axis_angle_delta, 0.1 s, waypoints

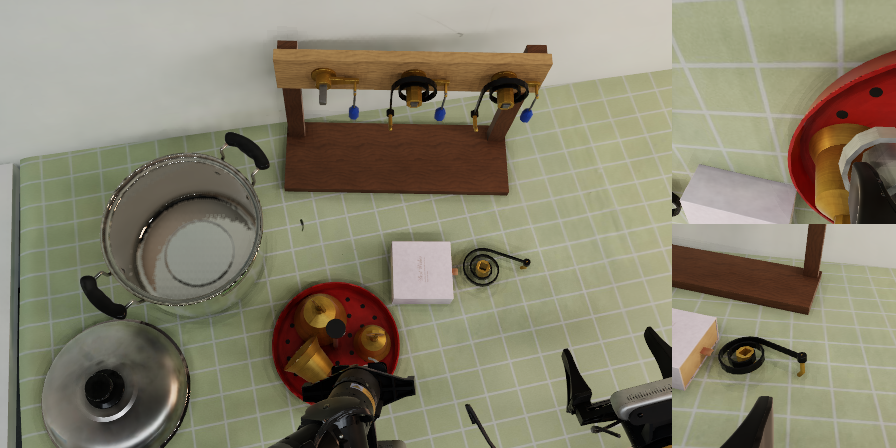R 172 -289 153, 94 5 -34, 9 -99 8, 100. L 200 15 64, 36 -24 -90, 11 97 -21, 20. Camera 95 74 987, 33 -5 -94, -15 -99 0

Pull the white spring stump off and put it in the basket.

right position: 0.0 0.0 0.0; rotation: -0.94 -0.29 0.18 0.1
left position: 0.1 0.5 -0.4; rotation: 0.77 0.28 0.57 1.6; gripper: 0.0
